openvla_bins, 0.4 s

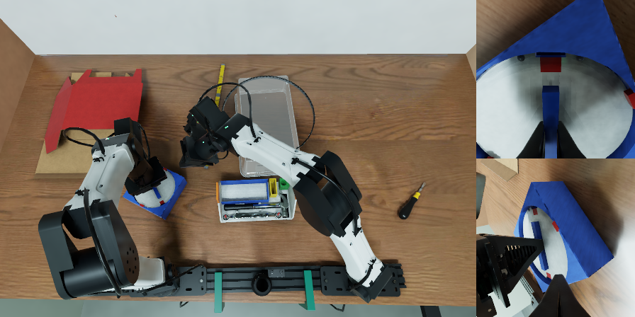R -155 15 771, -72 43 55, 65 12 75, 0. L -245 76 793, 0 39 92, 86 -47 20, 9. Camera 820, -2 -37 -93

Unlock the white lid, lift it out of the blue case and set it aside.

125 140 132 129 128 133 0 128 128 128 128 128 128 0
